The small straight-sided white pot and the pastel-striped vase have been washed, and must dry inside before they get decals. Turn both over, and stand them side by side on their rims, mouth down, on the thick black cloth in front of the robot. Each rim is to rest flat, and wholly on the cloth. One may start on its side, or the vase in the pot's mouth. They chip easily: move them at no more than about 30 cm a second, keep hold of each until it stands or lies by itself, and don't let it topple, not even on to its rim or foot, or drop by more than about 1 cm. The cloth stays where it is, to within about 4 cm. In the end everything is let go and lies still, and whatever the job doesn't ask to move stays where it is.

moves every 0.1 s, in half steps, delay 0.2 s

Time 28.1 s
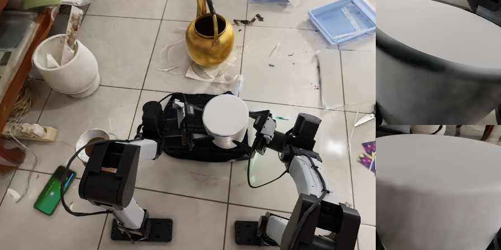C566 R525681324417522551548482586098 L506680327600504504505478403098

R450464461513472513500 L532458442513530491500
R440474464509470513500 L521466447509532493500
R432484467503470512500 L513476451503532492500
R428498469501470514500 L511488453501532492500
R432508467499470514500 L515494453503532492500
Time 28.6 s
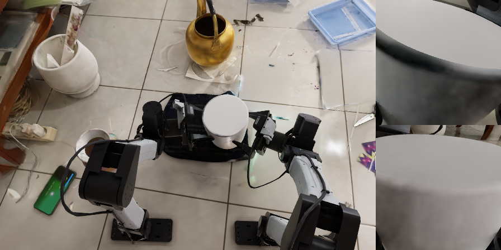C566 R524681324417522550547482586098 L505681327600505504505475403098

R444514462497474514500 L525500450503532492500
R452510463499474514500 L531494448507532492500
R454504463503474512500 L535486448511530491500
R454506461501476512500 L536488446509530493500
R458508461499478510500 L538492444504528494500
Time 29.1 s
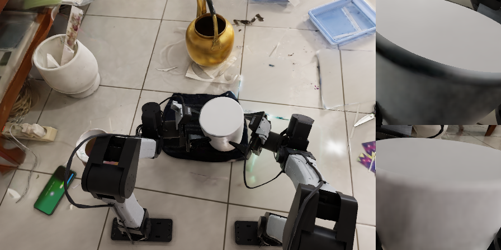C566 R523686325416522549547484587099 L503686328600505504505473404098

R460510461497480510500 L538494444500528494500
R462514461497480510500 L540498444500526496500
R464516462495482508500 L542502443496526496500
R464516462495482508500 L540504442494526496500
R460512463498482506500 L538502442492526495500
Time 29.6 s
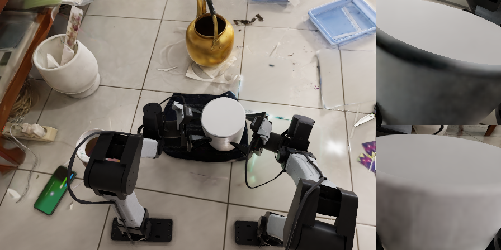C566 R525687324416522550548485587099 L505686328600505503504476403098

R456508465497480508500 L534502442492524497500
R454506465497480508500 L532500442490524497500
R454506465499480508500 L532500442490524497500
R454506465499480508500 L530500442490524497500
R454506465497480508500 L530500442490524497500
R454506465497480508500 L532500442492524497500
R454506465497480508500 L532500442490524497500
R466504474500484506500 L523500457494518498500
R477502482500490504500 L516500471496512498500
R495500488500494502500 L501500484498506500500
R511498491500500500500 L484500497500500500500
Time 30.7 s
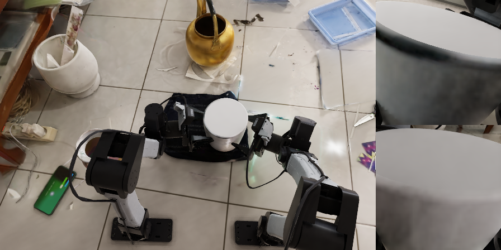C566 R525688324417523550548486587099 L505686328600504503504477403098

R531490482 L458498493
R550490469506498500500 L435494490
R541470479510502503500 L440474496498488504500
R524450494516506505500 L458448501501478510500
R506440494501510512500 L468438506499472518460
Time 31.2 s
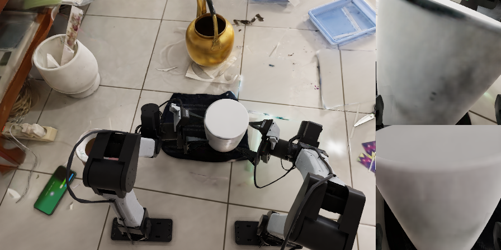C566 R532689319417524550551498586098 L498688327600507504506465406098

R501434490485514521500 L465448512492464524460
R499438490472514528500 L456454523494458528478
R499446492464514532500 L452452531496456530500
R496450500462514532500 L446452531494454530500
R495446508462514530500 L444452526494454530500
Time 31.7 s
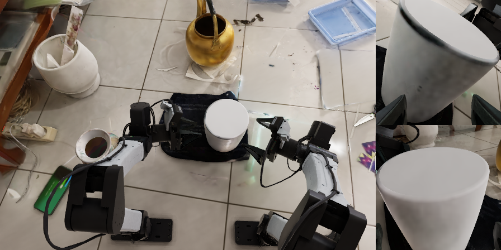C566 R533679318418520554556508582098 L493680325596521517525454415056

R495444516460512527500 L438454524490452529500
R493448522458512527500 L434452522488452529500
R486450527458510523500 L429454517488450529500
R482452529456510523500 L427454515488450529500
R482452535459512521500 L425454511488450531500
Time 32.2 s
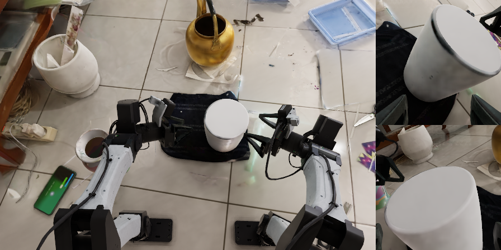C566 R533670321419519556559536573098 L484673325585541533551449431056

R480454537459514519500 L423454509486450531500
R476456536457516521500 L419454507486450529500
R476456536456516523500 L418454505486450529500
R472458536456518523500 L416456500486450531500
R470462536456520525500 L414456496488450531500
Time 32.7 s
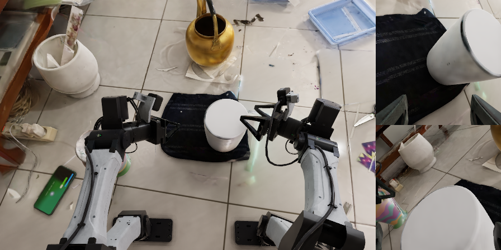C566 R529661328420521555556559559098 L473665324567561543574450456056

R464466536456520525500 L412454494488448531500
R462466534454522527500 L410454492488448531500
R458466531456522529500 L408458490488448531500
R458466531456524529500 L406464490486448531500
R456468529456524531500 L407474488482448531500
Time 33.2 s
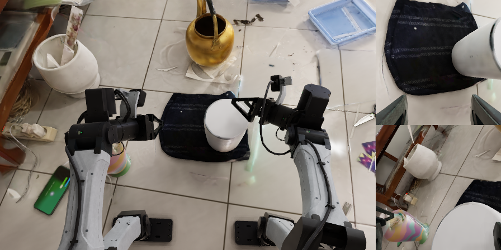C566 R521654334420523556549578538098 L461657321544576547590459483056

R456466529460524531500 L407480488480448531500
R456466529462526532500 L405488484480448531500
R456466527462526534500 L405492482480448531500
R472474522472522524500 L427494489488460525500
R477474521474522522500 L431496489488464523500
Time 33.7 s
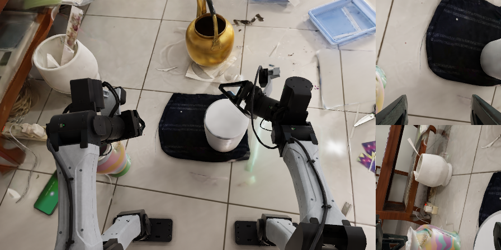C566 R510648338421522558534593511098 L446654317518590540596474514056

R477474521479520521500 L435498486487466521500
R473468520483518521500 L435500484487466521500
R483474517487516515500 L449498491493472518500
R485476513489514513500 L453496489493474516500
R485476513491514513500 L455496489493476516500
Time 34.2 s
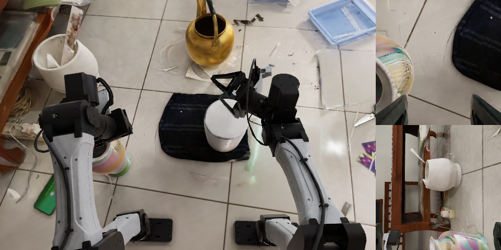C566 R505646341423522560524597495098 L439655315506594532594484530056

R483476511493512514500 L455498489493478516500
R485476511495512512500 L457498489495478516500
R485476511495510512500 L457496487495480516500
R485474511495510512500 L459496487495480516500
R485474509497510510500 L461496489495480514500
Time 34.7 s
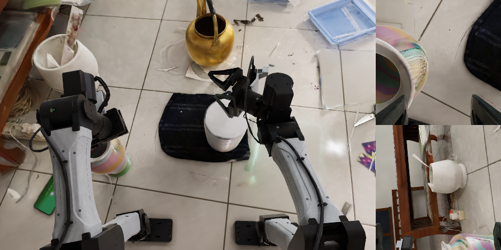C566 R502644342424521561517598487098 L435656313500596527592490537056

R489476507499510508500 L466496492497484512500
R494478506502508504500 L470494492499486512500
R498478506504506502500 L474494492501488512500
R496478504506506502500 L476494492501490510500
R496482504504506502500 L478494495501490510500
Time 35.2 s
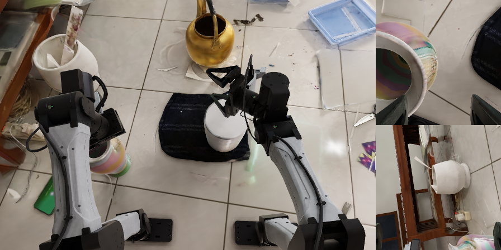C566 R501643343425521562514598484098 L433656313498597524591492541056

R496484502504506502500 L478494495501490510500
R498486502 L482494495501492508500
R500486500 L486494495504494506500
R500488498 L492494497
R500490496 L498494498
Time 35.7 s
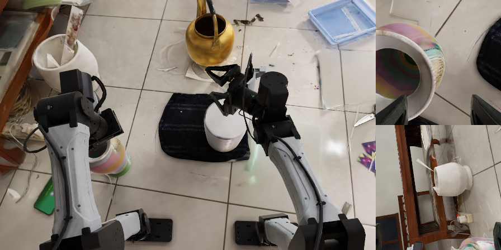C566 R501643344426520564513598484098 L430656312493597523590496544056

R500490496 L500496498
R500492496
R500496496
R498498498
L502504502
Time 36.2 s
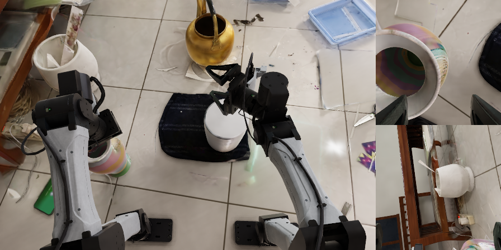C566 R501641343426519565513598486098 L430655312492597525589496545056

hold
hold
L502504498
L502504498
L502504498
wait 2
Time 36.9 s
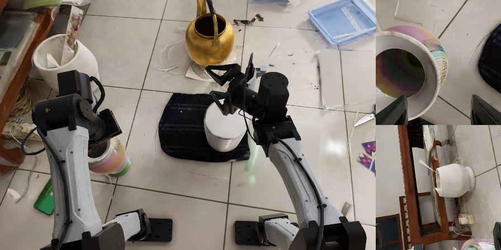C566 R501641343426519565513598486098 L430655312492596525589496545056

hold
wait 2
L495524508
L489542511
L487552509
L492534503
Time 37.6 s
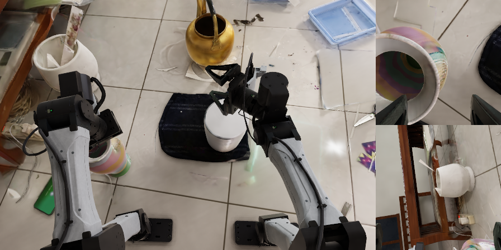C566 R501641343426519565513598486098 L428660314491596526589496546056

L494526502
L494524506
L496526504500504500500
L496524504
L498518502
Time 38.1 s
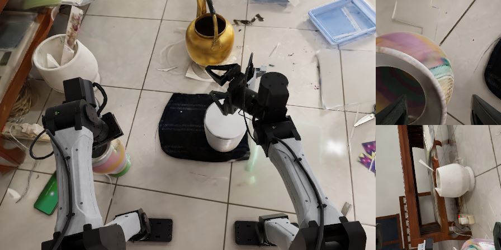C566 R501641343426519565513598486098 L427666315491596525589496546056

L498516502
L498516502
L498516502
L498512502
L500506500500502500460
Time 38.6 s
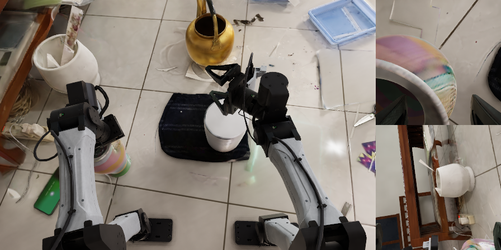C566 R501641343426519565513598486098 L426670315491596525589497546056

L500502500502502500460
L500500500502502500465
L500498500500502500483
L502500502500502498490
L502500502500502498490
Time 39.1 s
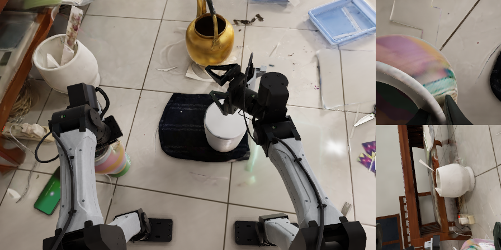C566 R501641343426519565513598486098 L426671315490596526589497546011

L502500502500502498490
hold
hold
hold
hold
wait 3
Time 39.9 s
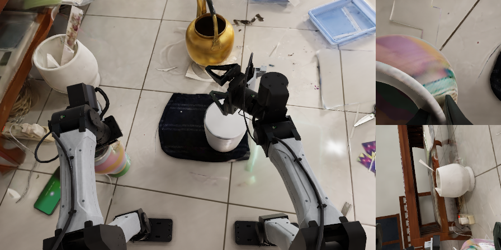C566 R501641343426519565513598486098 L426671315490596526589497545011

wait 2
L494488504502502504490
L486478505505502510490
L484458505507500512490
L482438505507500514490
L484418505509498513490
L479406509511498515490
L489416517518498507490
L497434522520496499490
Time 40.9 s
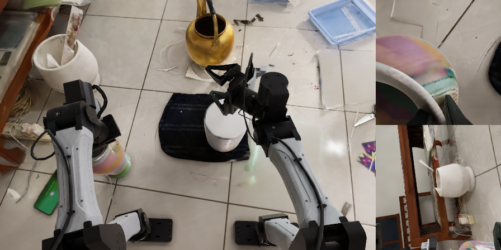C566 R501641343426519565513598486098 L426663314492596525590496544011

L514442525525496488490
L526442526528496478490
L536436528532496470490
L540430531534496466490
L544428531534496464490
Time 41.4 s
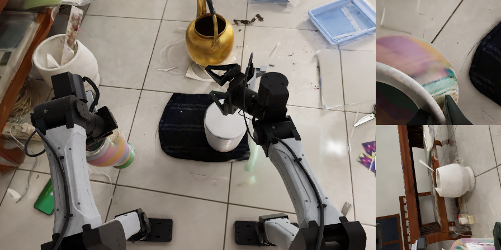C566 R501641343426519565513598486098 L430658318503594534588482543011

L548424531537496462490
L550422531539496458490
L552416531541496457490
L554410530543498457490
L559408524543500455490
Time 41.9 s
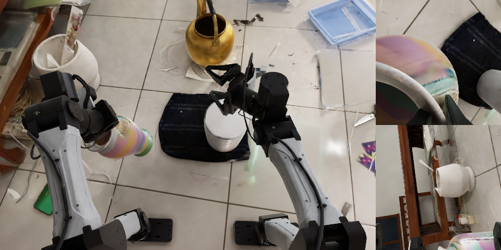C566 R501641343426519565513598486098 L437652323523586545580456542011

L561408518543500451490
L563412514541500449490
L566422508538502444490
L568426504534504442490
L566428502534504442490
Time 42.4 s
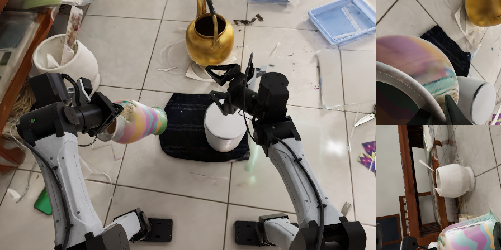C566 R501641343426519565513598486098 L443644329539569561566432534011

L566424500534506442490
L566424498534504440490
L565428494532506440490
L565432492530506438490
L567436490526508438490
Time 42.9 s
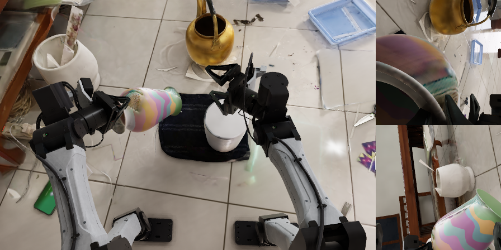C566 R501641343426519565513598486098 L448641334550545574545414522011

L563440488524508439490
L563444482518510443490
L558448478513512451490
L552450477511512457490
L545448481515510461490
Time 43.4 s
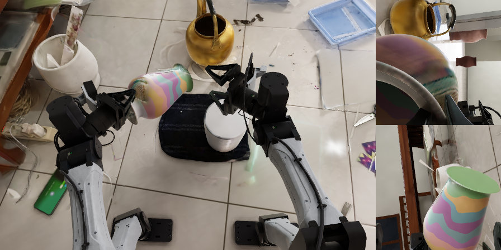C566 R501641343426519565513598486098 L453640338555517582519402508011

L541448483516508465490
L535448484514506469490
L527448482510506477490
L519446483509504485490
L515442483511502491490
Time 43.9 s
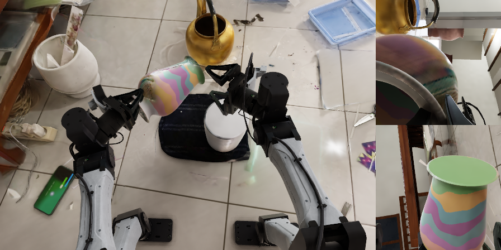C566 R501641343426519565513598486098 L457641339558504581501400504011

L515440485514502495490
L515440485516502497490
L513440485516502499490
L509446487516502499490
L505460492512500499490
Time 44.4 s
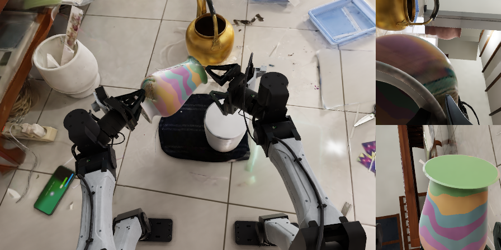C566 R501641343426519565513598486098 L459639338559501581498400504011

L502472498506500500490
L500484502
L498486502
L498486502
L498490502
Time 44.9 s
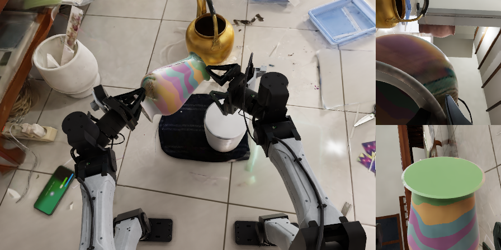C566 R501641343426519565513598486098 L459635336560498580497400500011

L498496502
hold
hold
hold
hold
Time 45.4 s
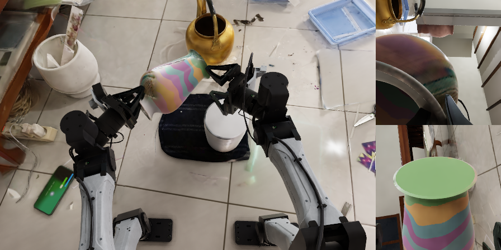C566 R501641343426519565513598486098 L459633336560497580497400499011

hold
R481508521500498498500
R463516542502498498500
R454522555502498496500
R460520554
